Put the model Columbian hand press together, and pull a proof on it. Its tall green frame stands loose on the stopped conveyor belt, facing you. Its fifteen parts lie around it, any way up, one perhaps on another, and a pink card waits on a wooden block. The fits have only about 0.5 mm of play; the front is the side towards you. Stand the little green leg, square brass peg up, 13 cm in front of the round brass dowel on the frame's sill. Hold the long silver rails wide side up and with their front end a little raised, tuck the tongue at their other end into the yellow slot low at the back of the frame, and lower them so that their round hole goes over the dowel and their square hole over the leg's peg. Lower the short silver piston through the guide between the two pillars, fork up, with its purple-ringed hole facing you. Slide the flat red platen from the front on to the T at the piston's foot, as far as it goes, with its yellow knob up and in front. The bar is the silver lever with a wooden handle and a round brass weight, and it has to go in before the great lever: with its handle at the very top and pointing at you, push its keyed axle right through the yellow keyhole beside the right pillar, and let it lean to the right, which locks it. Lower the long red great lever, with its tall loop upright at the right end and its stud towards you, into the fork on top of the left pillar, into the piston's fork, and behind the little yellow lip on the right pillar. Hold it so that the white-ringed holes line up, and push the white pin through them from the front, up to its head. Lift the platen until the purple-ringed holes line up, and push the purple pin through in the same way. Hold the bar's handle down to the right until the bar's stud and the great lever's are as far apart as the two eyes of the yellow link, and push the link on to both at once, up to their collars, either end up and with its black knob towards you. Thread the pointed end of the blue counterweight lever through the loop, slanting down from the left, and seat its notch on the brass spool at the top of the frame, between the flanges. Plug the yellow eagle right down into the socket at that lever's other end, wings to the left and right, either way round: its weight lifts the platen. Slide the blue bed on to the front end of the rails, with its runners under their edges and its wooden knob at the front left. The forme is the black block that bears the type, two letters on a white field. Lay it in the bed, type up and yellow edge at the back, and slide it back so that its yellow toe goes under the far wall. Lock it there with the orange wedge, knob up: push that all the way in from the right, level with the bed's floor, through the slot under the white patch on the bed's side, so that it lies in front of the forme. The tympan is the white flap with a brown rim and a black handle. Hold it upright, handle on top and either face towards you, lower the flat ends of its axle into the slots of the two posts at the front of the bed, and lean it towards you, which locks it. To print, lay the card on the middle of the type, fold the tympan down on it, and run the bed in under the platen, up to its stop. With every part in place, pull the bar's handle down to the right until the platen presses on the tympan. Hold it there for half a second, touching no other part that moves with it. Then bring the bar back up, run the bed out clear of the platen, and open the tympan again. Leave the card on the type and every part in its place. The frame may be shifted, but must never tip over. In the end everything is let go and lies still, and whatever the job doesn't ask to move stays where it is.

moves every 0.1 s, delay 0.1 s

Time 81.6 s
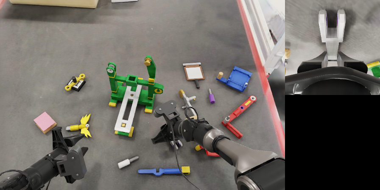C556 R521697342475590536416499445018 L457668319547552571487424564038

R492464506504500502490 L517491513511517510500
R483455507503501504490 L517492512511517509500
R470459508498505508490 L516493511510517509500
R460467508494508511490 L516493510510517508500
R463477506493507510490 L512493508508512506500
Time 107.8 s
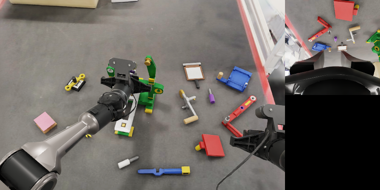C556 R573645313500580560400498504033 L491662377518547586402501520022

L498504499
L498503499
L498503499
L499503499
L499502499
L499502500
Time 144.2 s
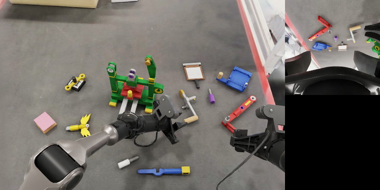C556 R573645313501579561400498504085 L537686346582545535463496593037

L498515502500498506500
L496514502500498506500
L496514502501498506500
L496514502501498506500
L496513502501498506500
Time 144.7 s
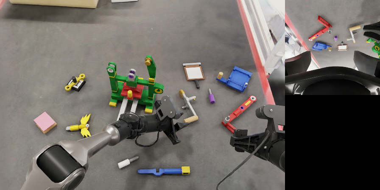C556 R573645313501579561400498504085 L538687346582546535463496593037

L496511502501498505500
L497507501500499503500
L498504500
L499503500
hold
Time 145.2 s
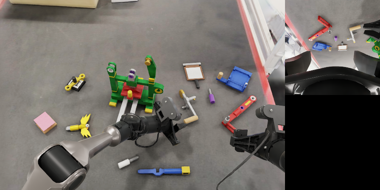C556 R573645313501579561400498504085 L537690347580549536462493592037

hold
hold
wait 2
L503503501
L506506503499499500500
L510508506
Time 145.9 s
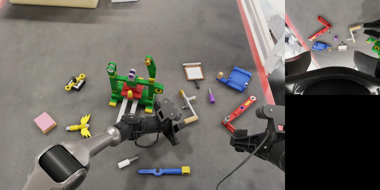C556 R573645313501579561400498504085 L537691347579549536462494592037

L512506506
L512504506
L509501504
L507500504
L507499504
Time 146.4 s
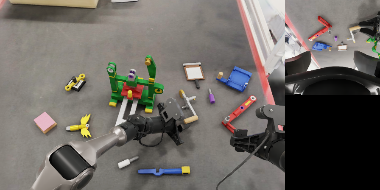C556 R573645313501579561400498504085 L541695348579550536462495592037

L508498505
L509498505
L507498504
L505497503
L502496503
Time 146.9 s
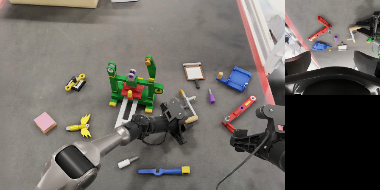C556 R573645313501579561400498504085 L544696349579550535462495592037

L501494503
L500494503
L500494503
L500494503
L501495502
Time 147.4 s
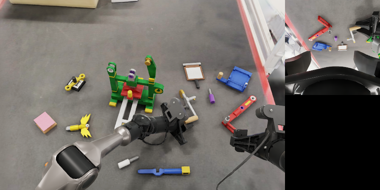C556 R573645313501579561400498504085 L544696350579550536462495592037

L501496501
L500497500
L500498500
L500498500
hold
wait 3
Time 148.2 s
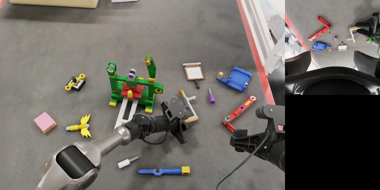C556 R573645313501579561400498504085 L544695350579549536461494592037

hold
hold
L500501500501500500463
L500500500501500500463
L500500500501500500479
L500501500500500500484
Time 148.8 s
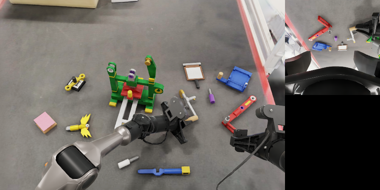C556 R573645313501579561400498504085 L544695350579549536461494592017

L500501499500500500484
L500501499500500500484
hold
hold
hold
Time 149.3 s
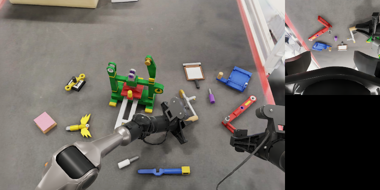C556 R573645313501579561400498504085 L544695350579549537461494592017

hold
L499483505502500500490
L499466510505499499490
L496460506502499497490
L495456501500499496490
L494462496496498493490
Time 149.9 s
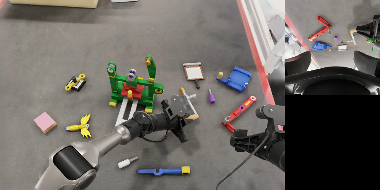C556 R573645313501579561400498504085 L544688350579548537461494592017

L494472492492499492490
L494480489490499491490
L495483489489499490490
L494481489490498489490
L494478489491498489490
